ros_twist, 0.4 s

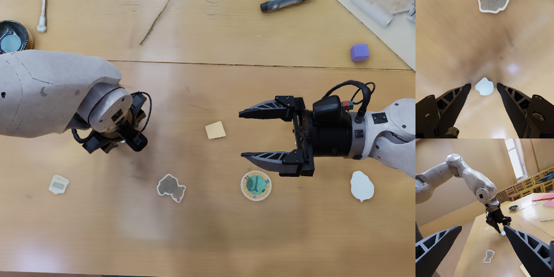R 303 -63 207, 0 100 -1, 91 0 -42, 82. L 357 178 14, -2 2 -100, -73 68 3, 52. Camera 149 0 858, 23 0 -97, 0 -100 0

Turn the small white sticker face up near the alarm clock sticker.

right_twist: {linear: {x: 0.000, y: 0.000, z: 0.000}, angular: {x: 0.00, y: 0.00, z: 0.00}}
right_gripper: {position: 0.082}
left_twist: {linear: {x: 0.000, y: -0.001, z: -0.007}, angular: {x: 0.00, y: 0.00, z: 0.00}}
left_gripper: {position: 0.050}
